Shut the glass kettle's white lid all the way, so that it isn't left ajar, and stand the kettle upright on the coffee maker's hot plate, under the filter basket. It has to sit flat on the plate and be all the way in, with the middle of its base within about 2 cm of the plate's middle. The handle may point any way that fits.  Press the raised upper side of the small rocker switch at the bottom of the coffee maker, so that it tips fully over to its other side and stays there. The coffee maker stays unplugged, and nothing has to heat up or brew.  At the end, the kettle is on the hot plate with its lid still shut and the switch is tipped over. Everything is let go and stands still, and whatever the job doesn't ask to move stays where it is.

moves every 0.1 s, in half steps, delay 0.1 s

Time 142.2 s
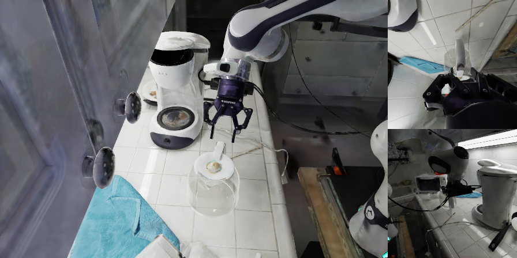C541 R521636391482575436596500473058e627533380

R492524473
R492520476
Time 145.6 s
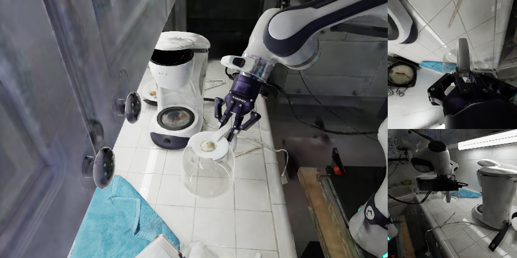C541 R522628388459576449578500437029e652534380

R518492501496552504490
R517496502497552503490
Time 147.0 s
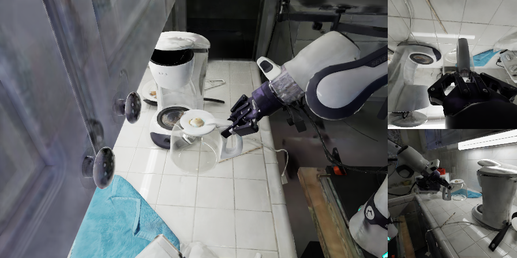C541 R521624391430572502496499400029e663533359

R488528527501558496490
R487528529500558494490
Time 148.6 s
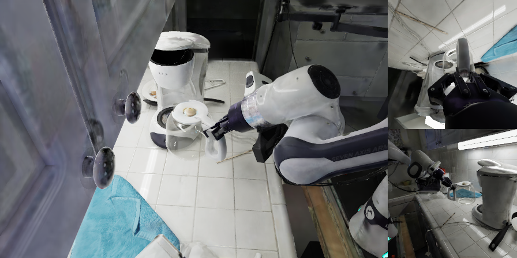C541 R513627395447572545436500424029e635538314

R502504510
R500502506
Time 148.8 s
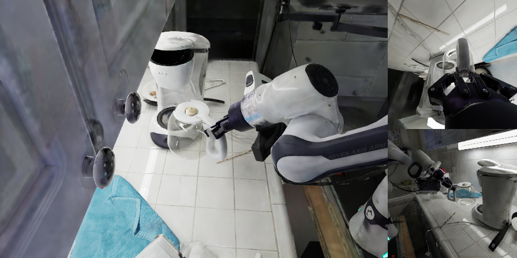C541 R513628396448573545434500425029e634538314

hold
hold
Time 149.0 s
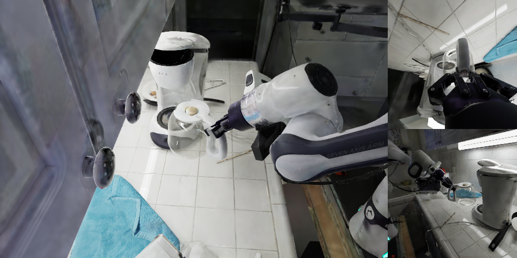C541 R513628396449573545434500425029e634538313

hold
hold
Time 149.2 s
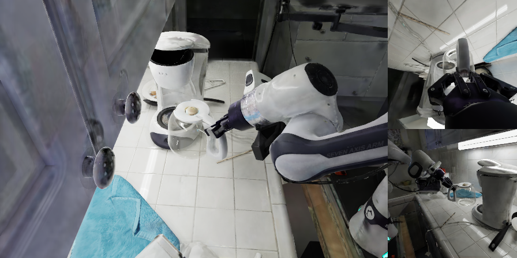C541 R514628397449573545434501425029e634538313

hold
R492502512
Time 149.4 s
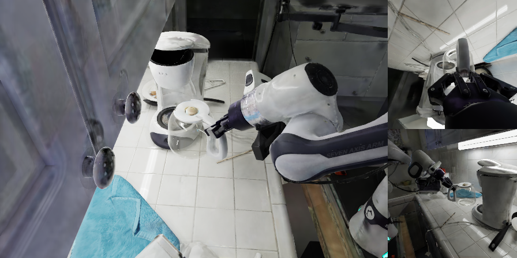C541 R514628397449573545435501424029e634538313

R487504526
R478504550
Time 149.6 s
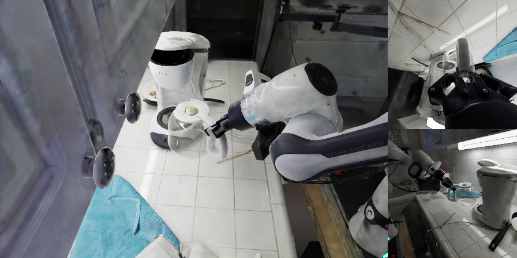C541 R513628397449573545435501424029e633538314

R469506572
R459504585
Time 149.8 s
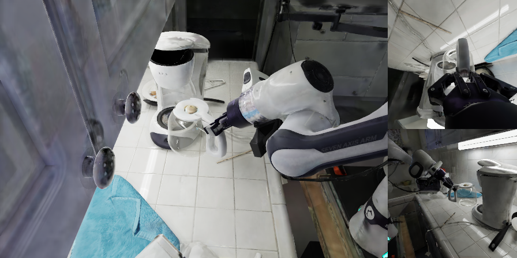C541 R513628400449573545434501425029e631537316

R452504592
R448504594
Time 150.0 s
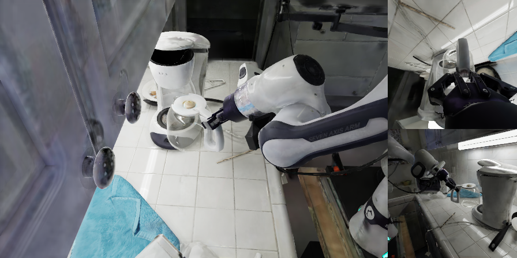C541 R511628406450574546434502425029e626536320

R447502592
R446502587
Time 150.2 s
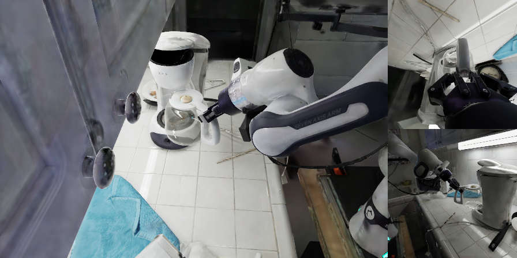C541 R509628414451574546433502425029e621534326

R449500575
R455498560499496504490
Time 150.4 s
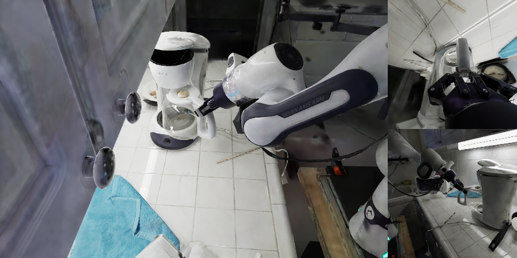C541 R506629421451574546433502425029e617533332

R461496545500496506490
R464496535500496506490
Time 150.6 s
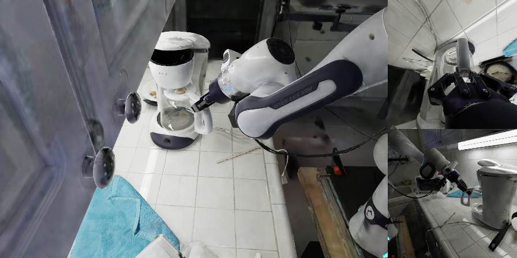C541 R504629426451574545433502425029e614532337

R468496528500496506490
R475496521
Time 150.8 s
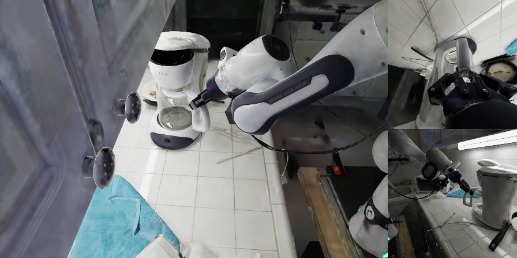C541 R502629429451574545434501425029e612532340

R477496516
R479498513
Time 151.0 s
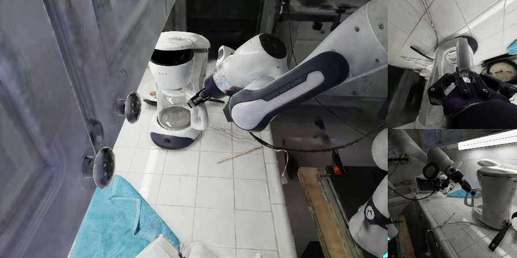C541 R501629431451575545434501425029e611532342

R482498508
R483498506
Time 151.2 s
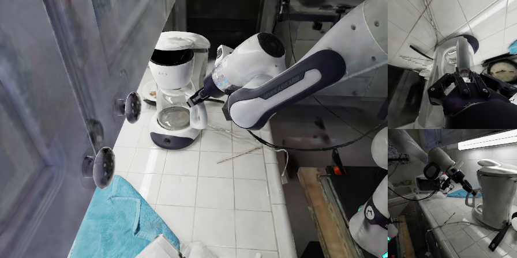C541 R501630432451575545434501425029e610532344

R483500506
R483502506500498503490
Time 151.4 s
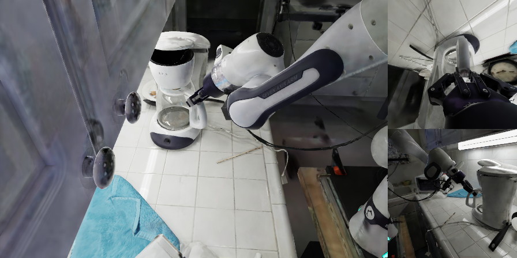C541 R500630433450575545434501425029e610532345

R485506505
R487506502
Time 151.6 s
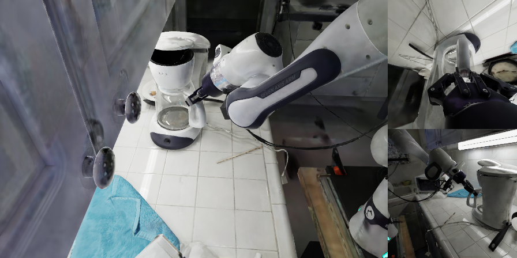C541 R499630434450574545434502425029e609532346

R490506496
R494506492
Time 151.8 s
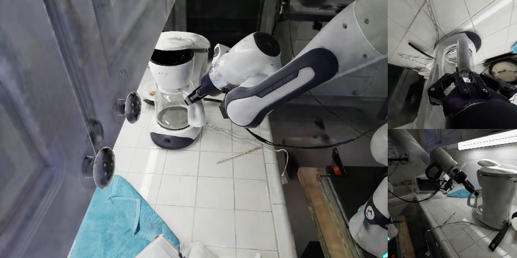C541 R499630435450574545435502424029e608532347

R495506490
R495506490
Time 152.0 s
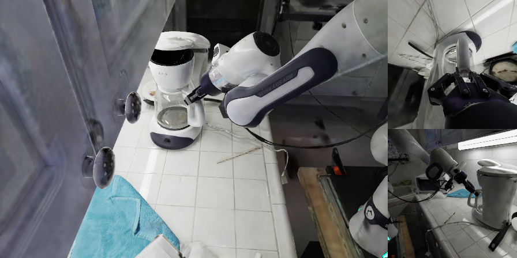C541 R498630435450574545435502424029e608532347

R495506490
R497506489
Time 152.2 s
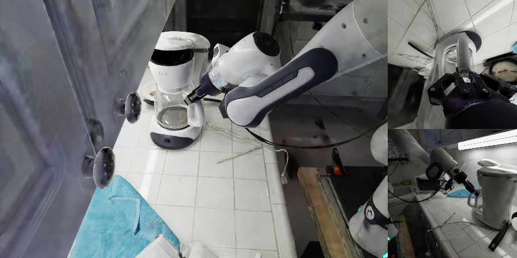C541 R498630435450574545435502424029e608532347

R498506490
R500506492
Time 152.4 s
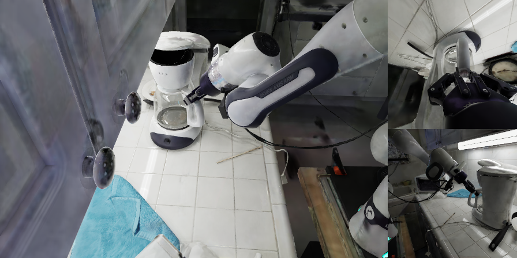C541 R498630435450574545435501424029e608532348

R501506493
R504506496
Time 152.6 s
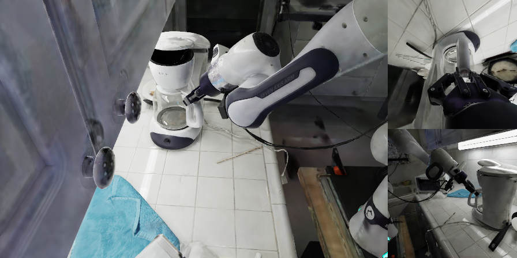C541 R498630435449574544435500424029e609532348

R503504497
R503504497
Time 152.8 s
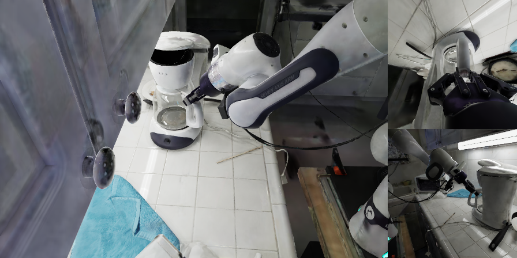C541 R497630434449574544435500424029e609532348

R503504497
R503504497
